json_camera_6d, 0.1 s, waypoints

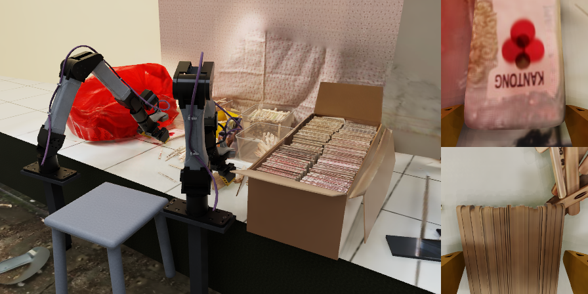R -13 110 1297, 21 85 48, 78 15 -61, 93. L -278 -39 1668, 35 60 72, 78 24 -58, 93. Camera 614, 0 -92 -38
{"right": {"position": [-0.013, 0.110, 1.297], "rotation": [0.593, -0.506, 0.626, 0.776, 0.152, -0.613], "gripper": 0.093}, "left": {"position": [-0.278, -0.039, 1.668], "rotation": [0.524, -0.761, 0.384, 0.777, 0.241, -0.581], "gripper": 0.093}}

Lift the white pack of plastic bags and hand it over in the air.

{"right": {"position": [-0.015, 0.110, 1.297], "rotation": [0.587, -0.510, 0.629, 0.781, 0.153, -0.606], "gripper": 0.052}, "left": {"position": [-0.278, -0.039, 1.668], "rotation": [0.522, -0.760, 0.388, 0.780, 0.241, -0.578], "gripper": 0.093}}
